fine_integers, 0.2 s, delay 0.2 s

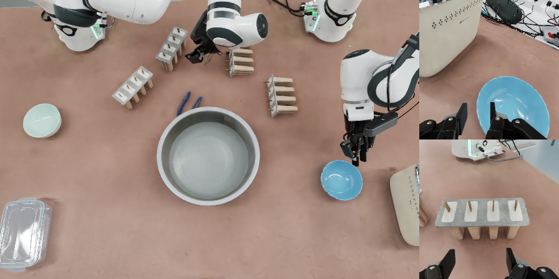R 144 -50 104, -31 -65 -70, -90 44 0, 71. L 595 503 98, 72 20 -66, 43 -88 21, 34. Camera 830 29 1042, -32 -2 -95, 2 100 -3
14366,-4966,10432,12712,-20445,5433,7080,59494,50314,9754,27528,7760,12855,3440

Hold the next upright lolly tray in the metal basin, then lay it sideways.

13688,-6329,8906,12695,-20457,5351,7124,60470,50484,8124,27539,7741,12829,3536
